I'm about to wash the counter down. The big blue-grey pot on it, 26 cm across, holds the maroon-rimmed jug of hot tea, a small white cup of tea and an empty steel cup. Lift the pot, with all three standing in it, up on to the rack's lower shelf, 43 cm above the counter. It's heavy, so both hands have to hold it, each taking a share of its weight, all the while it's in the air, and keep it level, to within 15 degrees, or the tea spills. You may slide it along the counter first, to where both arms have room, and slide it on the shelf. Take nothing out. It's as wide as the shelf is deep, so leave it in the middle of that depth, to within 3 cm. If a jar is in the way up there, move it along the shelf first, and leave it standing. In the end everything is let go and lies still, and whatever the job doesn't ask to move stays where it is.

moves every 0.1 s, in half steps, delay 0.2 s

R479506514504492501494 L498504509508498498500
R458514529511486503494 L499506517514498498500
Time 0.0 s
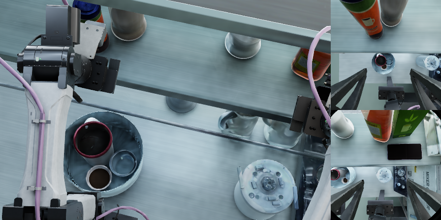C567 R579697327511588546597500475090 L460698354512589544597499476089

R438518543518478503491 L499508525522496496500
R426512553526474505494 L497498532530496495500
R436500552529478506500 L497492532532496495500
R435498557531480507494 L496490537534494494494
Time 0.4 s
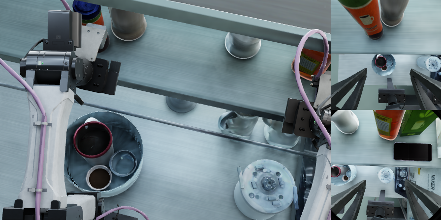C567 R573702329507588547599501483080 L460701355512588547597499476089

R430498560531478507494 L495490541535494492494
R424500562532476509500 L496490543535494492500
R423498564534476509494 L496488545535494492500
R422494567536476510494 L498484544537496491500
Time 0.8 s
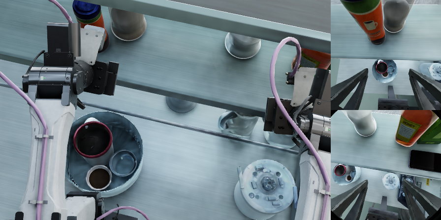C567 R563706335499584555600504496073 L459704359512581557598501479084

R420492567536474510500 L498484542539496491500
R418488570536474510494 L498482542539496491500
R418484570537476512494 L500480542541496490500
R415486571535474513500 L498478542541498490500
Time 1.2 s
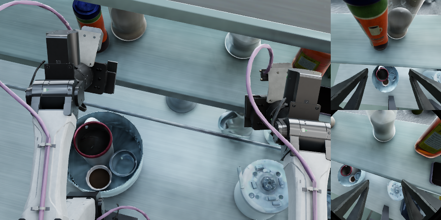C567 R551710342488578562599507510067 L459706363512573567598502481084

R438484558526482511500 L499474534533498492500
R438486558526482511500 L497472534533498492500
R432484560526480511500 L499472534536498494500
R417490564528476511500 L497480532538498493500
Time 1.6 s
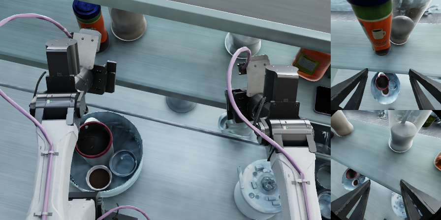C567 R541711350479570568597509522062 L458708367512564576599502483084

R434488553522480510500 L497476526529498493500
R436486552524480510500 L497468526531498493500
R431480558526480511500 L498466528536498494500
R417484564529474512500 L497478524538498493500
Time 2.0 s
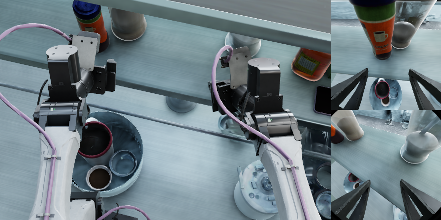C567 R532713357470564571594509531062 L458709369512556582599502485084

R433488549522480510500 L495476520529500493500
R434482551524480512500 L496468522531500493500
R428476552526478511500 L496462522536500494500
R414478561529474512500 L497474520538498493500
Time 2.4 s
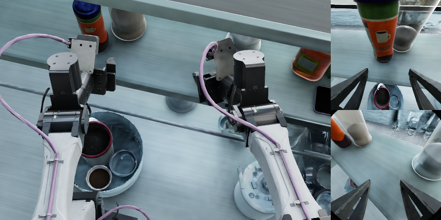C567 R522714365462557573591509541062 L457710372512546588599501486084

R431476549524480510500 L496474516530500495500
R432462553531480512500 L496464516534498494500
R428448559535478513500 L495458518536498494500
R413448567537474514500 L494468514536498494500
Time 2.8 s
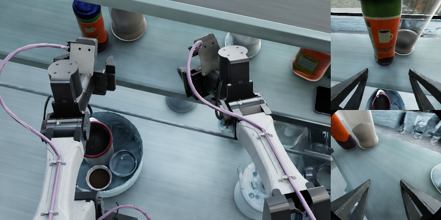C567 R514718371454554571587510548062 L456712373511538592599501487084

R430456552531478512500 L495468512530500495500
R434456544530478510500 L495466512530500495500
R439454541532480509500 L497466511530500495500
R438454543532480509500 L496474509526500497500
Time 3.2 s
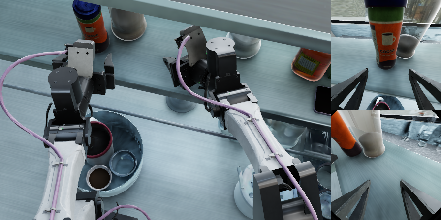C567 R505718378447546571582509556062 L456712375511528595599500489084

R440462536528482509500 L496478507524500497500
R455462526523486508500 L495472506520500496500
R461460522523486506500 L497474505520500496500
R464460521523488506500 L499474504518502497500
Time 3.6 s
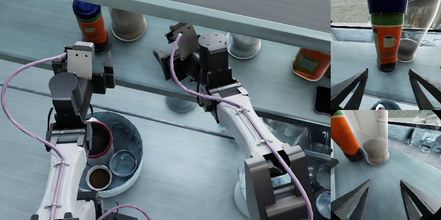C567 R498717383441539571579507561062 L455712375510520597599500489084

R463464521521488506500 L499482502516502497500
R462470520518488505500 L499484502514502498500
R463472517518488505500 L499482502514500498500
R465470516518488505500 L499482502514500498500
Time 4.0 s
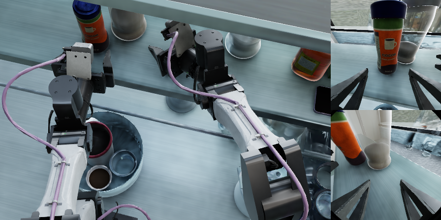C567 R496716386439535571577505564062 L455711376510516598599500490084

R467470516518488505500 L499484502512500497500
R470470513516490506500 L498486501510500497500
R476470509516492504500 L498490501506500498500
R479470506514492504500
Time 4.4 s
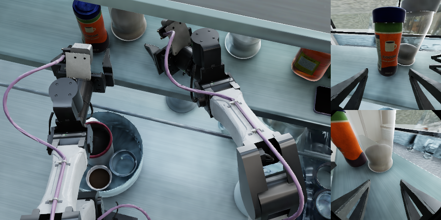C567 R493717388437533570575504566062 L455710376510511599599500490084

R481472506514492504500
R481472506514492504500 L500506500
R481474506511494503500 L500506500
R485478505509494504500 L500506500
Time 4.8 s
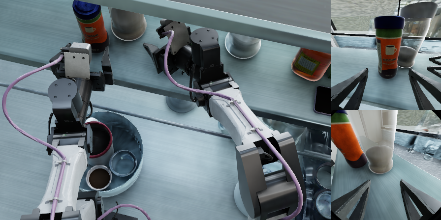C567 R492716388436531570575503566062 L455708376510508599599500490084

R488484501507496502500
R496492501
hold
hold
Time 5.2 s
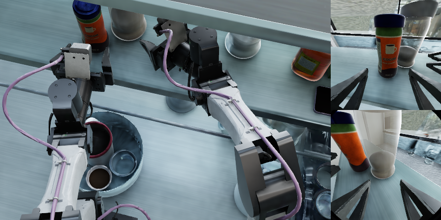C567 R490712389434526570573501569062 L455709376510509599599499490084

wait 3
R490504503 L502502520
R480506504 L504504541
R472510512 L508500562
R475512520 L509476572509500502500
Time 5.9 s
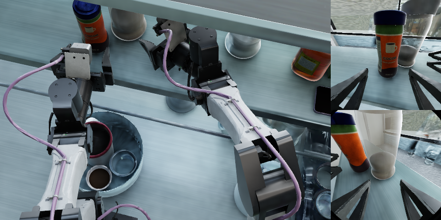C567 R489713389433526569572501569062 L454713378510513599599499490084

R483510526 L509454566515500502492
R487510527498506501500 L506450555517498501492
R488508524498506501500 L504454534515498502479
R488508522498506501500 L504460520513498500483
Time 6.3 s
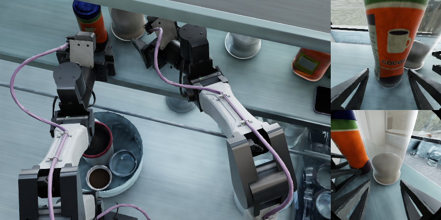C567 R484714391431526568570501571062 L455715387511515598599498489079

R491508519498506499500 L503464512513498500485
R493510519498506499500 L503466510511498501489
R491510517498506499500 L493466512511496501490
R486512515496506499500 L485466513511496501490
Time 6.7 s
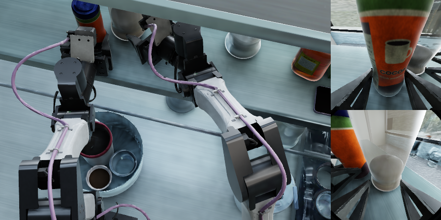C567 R481714395432525569571500570062 L455714389511514598599499489064

R473512514496504499500 L463466517511492501490
R465512515494504500500 L450466521511490501490
R449512519494504500500 L426466526511484501490
R439514520492504500500 L418466526511484501490
